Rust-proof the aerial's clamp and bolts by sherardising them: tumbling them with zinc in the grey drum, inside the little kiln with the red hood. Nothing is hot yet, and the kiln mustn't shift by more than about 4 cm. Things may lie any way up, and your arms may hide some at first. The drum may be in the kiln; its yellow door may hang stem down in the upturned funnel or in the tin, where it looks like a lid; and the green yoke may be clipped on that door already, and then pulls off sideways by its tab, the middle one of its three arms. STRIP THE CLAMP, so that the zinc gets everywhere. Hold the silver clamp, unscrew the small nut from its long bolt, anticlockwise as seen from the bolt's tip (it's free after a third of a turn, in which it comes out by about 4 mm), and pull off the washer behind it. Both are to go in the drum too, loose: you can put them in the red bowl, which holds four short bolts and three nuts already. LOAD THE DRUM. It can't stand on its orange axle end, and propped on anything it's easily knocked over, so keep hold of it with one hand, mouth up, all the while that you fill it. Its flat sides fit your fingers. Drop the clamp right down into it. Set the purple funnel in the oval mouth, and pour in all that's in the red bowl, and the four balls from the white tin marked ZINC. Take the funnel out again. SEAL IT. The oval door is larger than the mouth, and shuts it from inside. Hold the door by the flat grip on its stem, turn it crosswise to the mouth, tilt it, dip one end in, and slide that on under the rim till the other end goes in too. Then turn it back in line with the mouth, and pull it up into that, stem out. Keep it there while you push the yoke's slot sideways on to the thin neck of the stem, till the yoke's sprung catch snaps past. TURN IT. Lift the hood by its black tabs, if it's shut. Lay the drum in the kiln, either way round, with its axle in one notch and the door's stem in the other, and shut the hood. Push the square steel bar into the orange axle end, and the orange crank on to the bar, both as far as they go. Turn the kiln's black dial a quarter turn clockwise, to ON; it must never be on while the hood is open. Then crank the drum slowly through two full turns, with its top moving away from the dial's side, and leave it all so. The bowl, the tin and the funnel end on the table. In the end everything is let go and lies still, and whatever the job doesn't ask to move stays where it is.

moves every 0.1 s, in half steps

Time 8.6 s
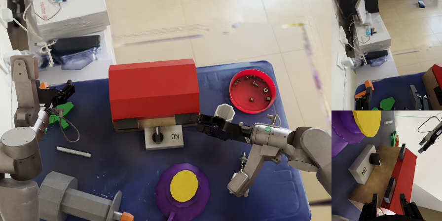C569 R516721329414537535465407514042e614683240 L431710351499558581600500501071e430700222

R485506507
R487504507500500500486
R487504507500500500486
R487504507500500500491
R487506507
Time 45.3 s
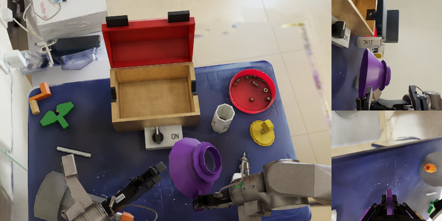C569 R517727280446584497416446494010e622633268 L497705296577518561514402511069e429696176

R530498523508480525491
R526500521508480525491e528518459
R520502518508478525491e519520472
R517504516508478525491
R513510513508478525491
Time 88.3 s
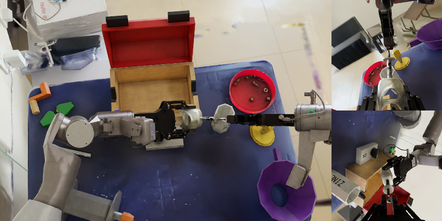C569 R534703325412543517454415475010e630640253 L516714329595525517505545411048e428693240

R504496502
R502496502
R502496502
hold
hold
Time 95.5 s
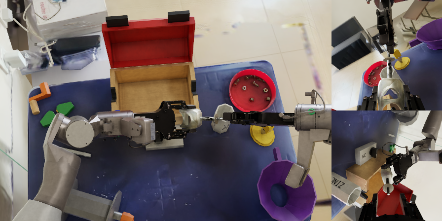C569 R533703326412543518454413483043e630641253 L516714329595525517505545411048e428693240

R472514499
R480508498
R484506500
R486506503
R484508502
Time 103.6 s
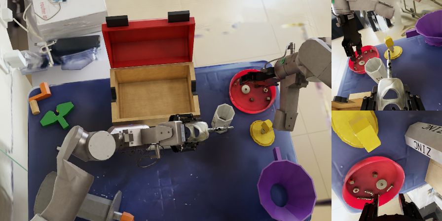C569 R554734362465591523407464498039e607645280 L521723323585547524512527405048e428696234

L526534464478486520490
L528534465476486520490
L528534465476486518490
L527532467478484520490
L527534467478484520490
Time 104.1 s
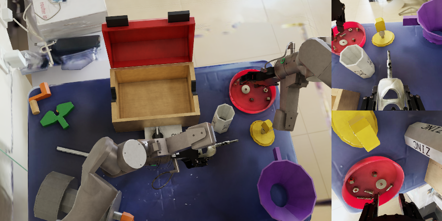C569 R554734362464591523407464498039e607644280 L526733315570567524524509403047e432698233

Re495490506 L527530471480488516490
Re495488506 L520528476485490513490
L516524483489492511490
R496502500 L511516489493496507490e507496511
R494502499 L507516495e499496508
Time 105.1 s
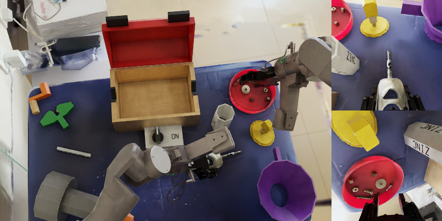C569 R554734362464591523407464498039e607643281 L530742310561576521531501405047e438698234

L500514498
L502508498498500500521
L502504498500500500521
L500502498500500500516
L498504498
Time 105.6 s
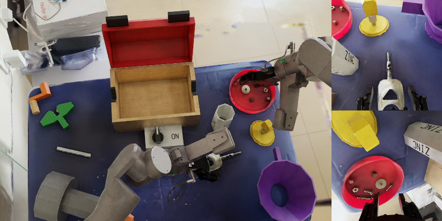C569 R554734362464591523407464498039e607643281 L530743310561576521531501405067e438698234

L498504498
L498504498
L498504498
L498504498
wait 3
R489490491496504504500 L492492497
R478478480493510505500 L484482494
R465462472491514505506 L477472494
R457452468491518505506 L473466493
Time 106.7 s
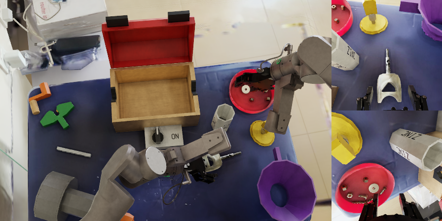C569 R549730358464591521408462509042e609641279 L527740308561577520531500405067e434698233

R453448467491518507500 L470462495
R470466477495510506500 L480474498
R459460468491516505500 L457460512501494490500
R439446448485528507500 L428442519502490478500
R434446451489522507506 L419448528504488478500
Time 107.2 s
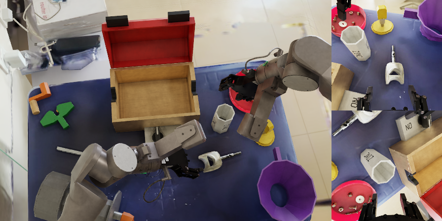C569 R537719348463591519414459531045e612638277 L515729310567570524535498406067e426697229

R455462463491514505506 L430462521502490482500
R465472470493514505500 L438464520502490484500
R476480482498508504500 L458476516503492490500
R470480475494510503500 L458478514503492488500
R461474468489520505500 L446472515506490484500
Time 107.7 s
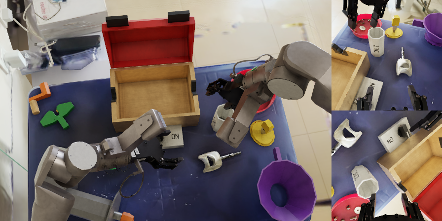C569 R528713341463591518421459545049e612637277 L502721314574560530541495409067e421697222

R448466461489518507500 L430472521506486484500
R465478472493510505500 L456482514503492488500
R470482477496508504506e498510500 L454486514505490490500
R469484473494512503506 L444480519505488486500
R459482466491512505500 L429478523508484485500
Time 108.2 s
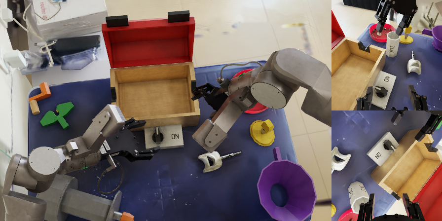C569 R520708334462591517430459558055e611637278 L489714319578548541549494413067e418697214

R472488477496508504500 L452486515505490490500
R468488475496510504500 L452492513505490490500
R461486466491516505500 L442486518509486487500
R452484459489516507500 L428490521509482487500
R467488473494508503500 L452494513505488490500
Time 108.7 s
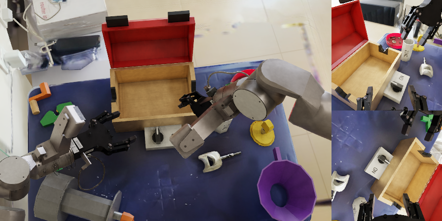C569 R511705327461591516439461569055e609638280 L475711323577536552558494419067e418698208

R468490475494508503506 L450496515507486493500
R463490470491514505506 L438492520511484489500e496498478
R455488463491514505500 L427496523511480487500e498500478
R470494475496508504500 L454502514507488495500
R470494475495508506500 L457502512507488495500
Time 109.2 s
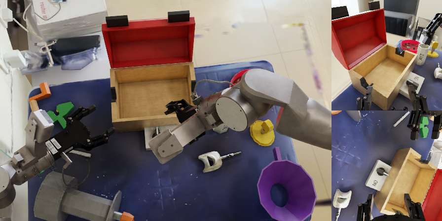C569 R503704321460590515449464578060e605639282 L462709328573525564567496426067e418698203

R463496468491516505500 L442498520513482493500
R454494461489514505500 L429504523513480491500
R452496457489514505506 L432508521513480491500
R452498459489518507506 L428512521513478493500
R450500457489516507500 L432512519513480493500
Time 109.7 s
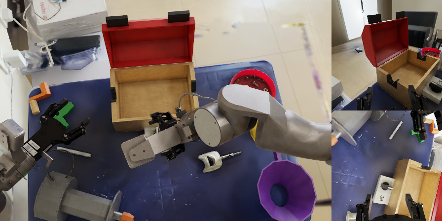C569 R493703313458590515465469589065e599643285 L445710333562512578578500438067e421699201

R448502455489518507505 L461506512506488497500
R443504448487520507500 L487504505
R458504460489512505500
R458506462491512507500
R450510459489520507500
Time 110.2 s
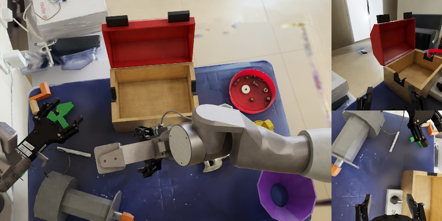C569 R482705305457589515483476596069e590652287 L442711334559510580581500441067e422699201

R445512446485518507500
R445514448485518509500
R450518461489522505500
R452520459490520503500
R450524457489520505500
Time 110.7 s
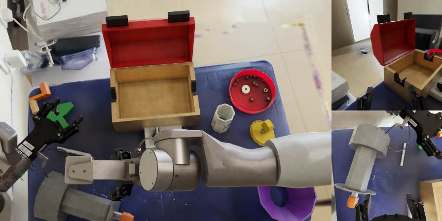C569 R468709293454588514504486599069e578657289 L442711334559510580581500441067e422699201

R448530455489520505500
R450530453487518505500e453548485
R469518469489510505500
R476516478494508503500
R476518480494512503500
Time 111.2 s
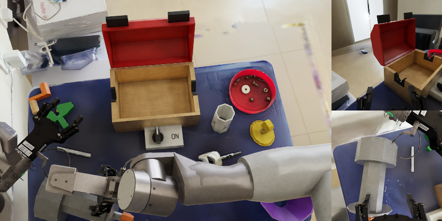C569 R459715286453587514517493598069e569665286 L441711334559510580581500441067e422699201

R475516473492510503500e479486508
R480512480494508503500e484468517
R488508495500506500500
R489508493
R489508491498504502500e489478509
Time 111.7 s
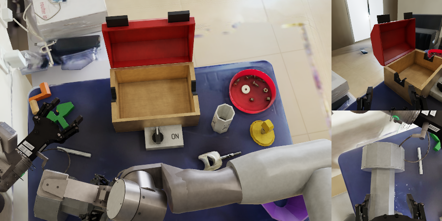C569 R454718282452587514524498597069e565664287 L441711334559510580581500441067e422699201

R489508489496504502500e491474511
R492506495500504500500
R491506493498504502500
R495506491
R498502496e495486506
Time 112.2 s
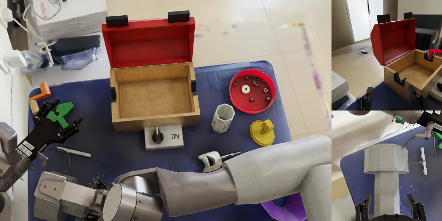C569 R453720280452586513527500596069e563662288 L441711334559510580581500441067e422699201

Re497484508
hold
hold
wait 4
R494508499
R490516499
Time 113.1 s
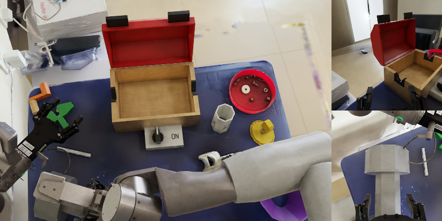C569 R452720280451586513527500596069e562660289 L441711334559510580581500441067e422699201

R486528501
R484532500
R486530501
R494518501
R496514502
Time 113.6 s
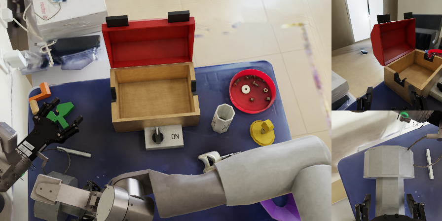C569 R449726280451586513526500596069e559662288 L441711334559510580581500441067e422699201

R492514503e488496501
R492516503e488498499
R493514505
R494514503
R494514501
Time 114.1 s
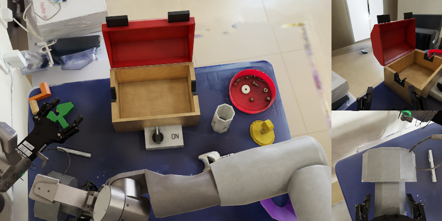C569 R447729281451586513527500596069e557662288 L441711334559510580581500441067e422699201

R496512502
R498506502500500498468
R500502500500500498468
R500500500500500500480
R500500500500500500485
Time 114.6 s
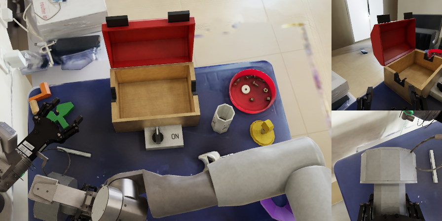C569 R446731281452587513526500596054e556662287 L441711334559510580581500441067e422699201

R500500500500500500485
R500500500500500500485
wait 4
R500488500 L502498500502500498500
R500476500
R508450501495498508490
R516430504490498515490
R513452509495500512490
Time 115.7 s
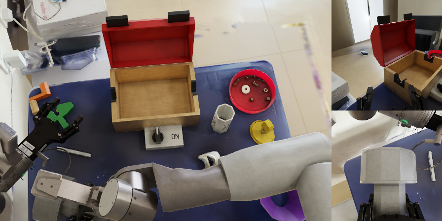C569 R449722280448585508525506597054e563660289 L442711334559509580581500441067e422700201

R521460508490498517490
R534454499479494526490
R547446515477498528490
R546446521479498528490
R544446522479496530490
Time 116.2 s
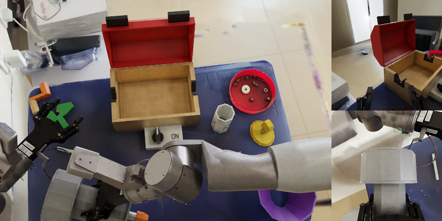C569 R457710280430571489515529594054e584658287 L442711334559509580581500441067e422700201

R544448526479496530490e587500470
R543448532479498530490e576502467
R541448534477498530490
R542450542477496528490
R541450548477496528490
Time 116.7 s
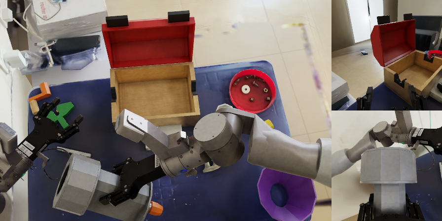C569 R468697285415545471498551586054e600657281 L442711334559509580581500441067e422700201

R539452552479498528490
R539454554479498528490
R525470537486500517490
R522470540488500515490 L507496489498502496500
R528454543482496524490 L512492477499502492500
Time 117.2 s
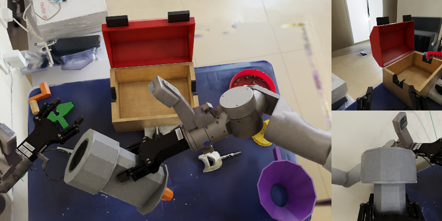C569 R475688293411524462485562577054e604657278 L442710334559508580580499441067e422700201

R520466544488500519490e494516497 L510496481
R518472540488500517490e490518499 L519492466495504489500
R520462540484496523490 L529484447492508483500
R521466548486498519490 L530486445491508485500
R509480527493500509490 L530484445492508483500
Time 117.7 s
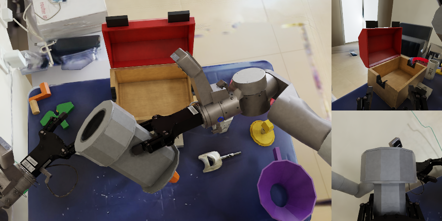C569 R481680304409503458471568567054e601660279 L448706322564504576576485437067e424699191

R501488510 L534480441492508479500
R498490502 L531484447492506481500
R498490502 L533484447492508481500
R500490502 L538478445490510477500
R500492502 L528484459492508483500
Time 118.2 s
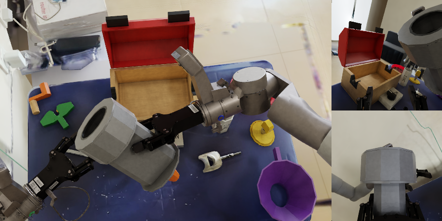C569 R481680305409502459471569567054e600660279 L457701309570497571566466433067e428698181

R500492502 L530484459492508481500
R500490502 L539476452490510475500
R500490502 L527486467494506483500
R500492502 L527484471494506483500
R500492502 L534478465490510477500
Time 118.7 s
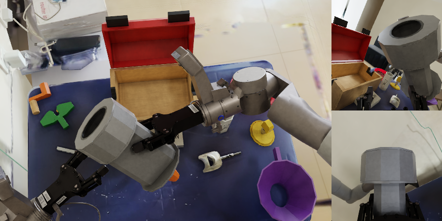C569 R481680305409502459471569567054e600660279 L465695299573488567554450432067e432696175

R500490502 L527484475494508483500
R500490502 L524486480493506485500
R500492502 L526482480492508483500
R500492502 L526484482494508483500
R500492502 L517490488495504489500
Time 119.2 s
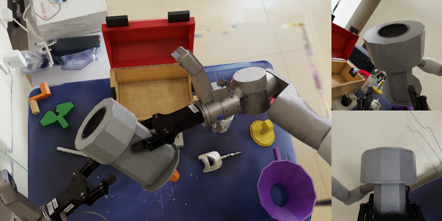C569 R481680305409502459471569567054e600660279 L470691295575481563541439432067e435696172

R500490502 L515492491495504491500e495494493
R500490502 L515492493495504489500e492496495
R500492502 L515496491497504492500
R500494502 L513494493497504494500
R500494502 L513492493497504492500
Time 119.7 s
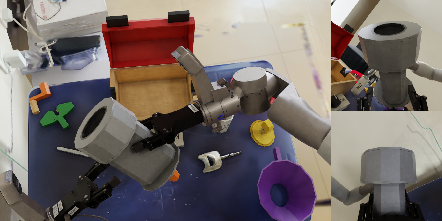C569 R481680305409502459471569567054e600660279 L473689293575477562534434433067e435695171

R500494502 L515492493497504492500
R500494502 L513494495497504494500
R500494502 L506496497
R498494500
R498496500
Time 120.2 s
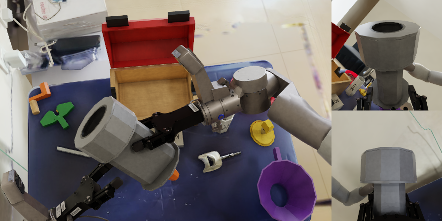C569 R481679305409502459471568567054e600660279 L475688292575475560531432433067e436695171

hold
hold
L510500505498500498500
L517498512496500498500
L524492518
L524488520
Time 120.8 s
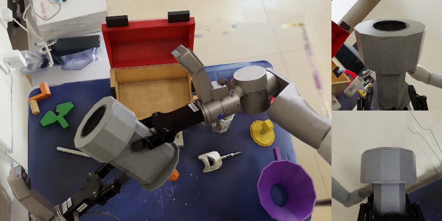C569 R481679305409502459471568567054e600660279 L478687295575475561530430435067e437696173

L522490518
L513494511
L511494509
L513496509
L513496509
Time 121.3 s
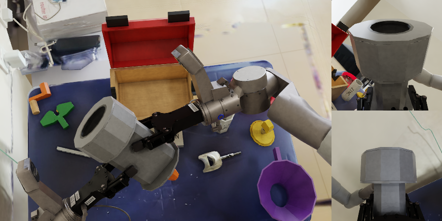C569 R481679305409502459471568567054e600660279 L482686297575475561530430435067e439698175

L511496509
L511496511
L511496511
L507496507
L504500502498500500470
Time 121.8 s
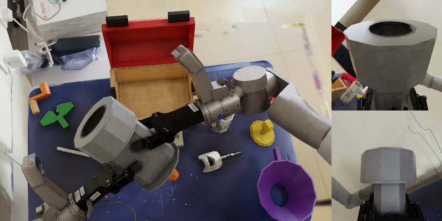C569 R481679305409502459471568567054e600660279 L484685299575475561530430435062e440699177

L502500502498500500470
L500498500500500500482
L500500500500500500485
L500500500500500500485
L500500500500500500485
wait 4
R502500500500500500517
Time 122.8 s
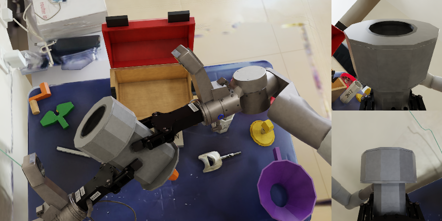C569 R481679305409501459471568567055e600660279 L484685299575475561530430435054e440699177

R502500502500500500517
R513502507500500500513
R527506513
R534508519
R532510519
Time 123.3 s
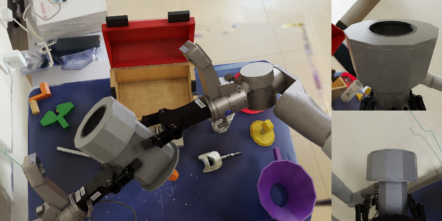C569 R485677306409500458469568567069e601659279 L484685299575476561530430435054e440699177

R526510517
R523512514
R521512512
R519512510
R517512510
